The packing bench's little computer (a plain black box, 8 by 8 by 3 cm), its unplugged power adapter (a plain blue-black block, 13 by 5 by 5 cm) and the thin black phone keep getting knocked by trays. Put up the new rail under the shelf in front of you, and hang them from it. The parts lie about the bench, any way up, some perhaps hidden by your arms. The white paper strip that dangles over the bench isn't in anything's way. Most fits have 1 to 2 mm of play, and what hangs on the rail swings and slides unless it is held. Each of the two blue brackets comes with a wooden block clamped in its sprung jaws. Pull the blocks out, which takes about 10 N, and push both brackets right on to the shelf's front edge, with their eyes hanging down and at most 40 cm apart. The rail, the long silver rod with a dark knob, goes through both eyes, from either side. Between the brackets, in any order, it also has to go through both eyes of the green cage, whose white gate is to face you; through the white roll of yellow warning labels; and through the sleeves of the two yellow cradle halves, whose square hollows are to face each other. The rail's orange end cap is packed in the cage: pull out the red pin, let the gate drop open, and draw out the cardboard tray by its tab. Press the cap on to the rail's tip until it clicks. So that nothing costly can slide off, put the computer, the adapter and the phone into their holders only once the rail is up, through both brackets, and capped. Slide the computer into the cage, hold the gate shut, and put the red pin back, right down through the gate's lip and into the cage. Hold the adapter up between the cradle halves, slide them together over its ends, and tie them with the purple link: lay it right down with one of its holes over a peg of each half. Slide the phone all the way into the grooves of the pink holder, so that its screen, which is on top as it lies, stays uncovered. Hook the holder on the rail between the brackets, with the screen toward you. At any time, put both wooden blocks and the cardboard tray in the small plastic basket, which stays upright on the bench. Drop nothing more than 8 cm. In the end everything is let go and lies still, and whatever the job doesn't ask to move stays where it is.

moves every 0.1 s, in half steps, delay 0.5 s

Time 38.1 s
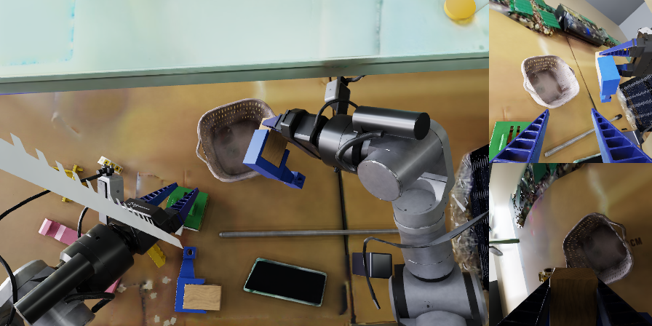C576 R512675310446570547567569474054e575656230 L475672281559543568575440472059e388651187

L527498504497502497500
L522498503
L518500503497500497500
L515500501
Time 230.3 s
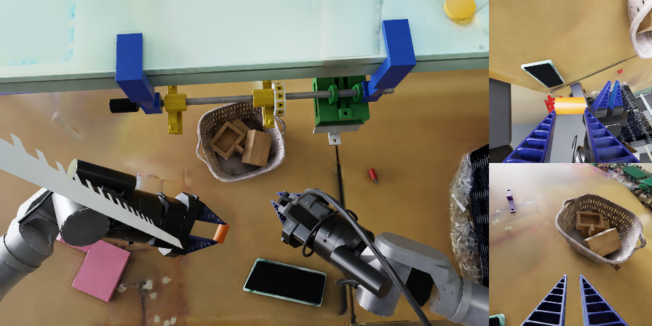C576 R516703280440560553560489579020e611637212 L487691260567573490538477589039e392640222

R503498495
hold
hold
hold
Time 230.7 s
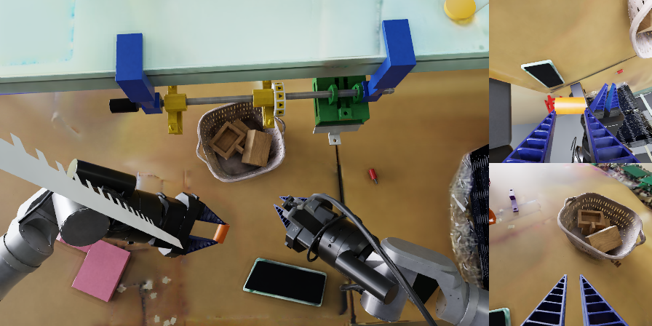C576 R517703277440559553560490579020e612636210 L487691260567573490538477589039e392640222

hold
hold
hold
R487472498491508511524 L508498510511490496490
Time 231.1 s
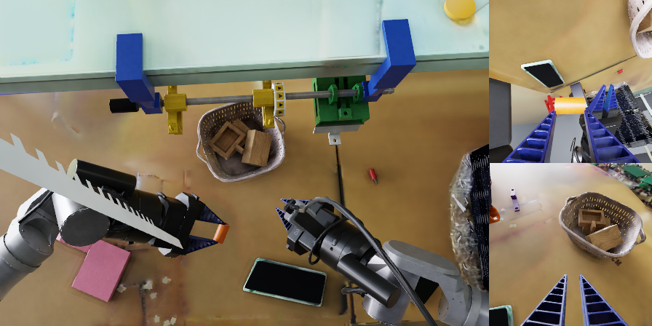C576 R518703276440559553560490579020e613636209 L487691260567573490538477589039e392640221

R475444496484514522524 L518494522523482492490
R480456498491508516513 L509498509515490495490
R482462497490508514500 L512496511517490494490
R477454493484512522500 L515496525527480491490
R472450492484514527500 L519494519528480491490
R474460492481514525500 L519494519527480491490
R473468490481514525500 L523492520528482489490
